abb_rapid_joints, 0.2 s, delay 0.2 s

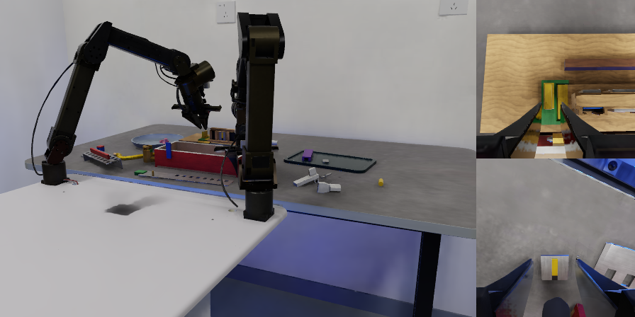R joints 32 85 48 -51 1 -171, 206 -186 26, 0 -1 -100, -36 93 -1, 38. L joints -36 113 92 -43 -18 -32, 413 64 109, 50 -1 -87, 0 -100 0, 17. Camera -817 -631 371, 88 40 -26, 41 -91 -1
T_ROB_R: MoveAbsJ [31.7,84.7,47.9,-51.2,1.2,-170.8], vmax, fine, tool0;
T_ROB_R: g_MoveTo 38.2;
T_ROB_L: MoveAbsJ [-36.2,112.6,91.8,-42.7,-17.9,-32.2], vmax, fine, tool0;
T_ROB_L: g_MoveTo 16.6;

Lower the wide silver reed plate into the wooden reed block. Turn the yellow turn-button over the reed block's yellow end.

T_ROB_R: MoveAbsJ [31.6,85.9,46.5,-48.0,1.2,-170.9], vmax, fine, tool0;
T_ROB_R: g_MoveTo 37.8;
T_ROB_L: MoveAbsJ [-35.6,114.5,91.2,-40.3,-17.6,-31.5], vmax, fine, tool0;
T_ROB_L: g_MoveTo 15.1;
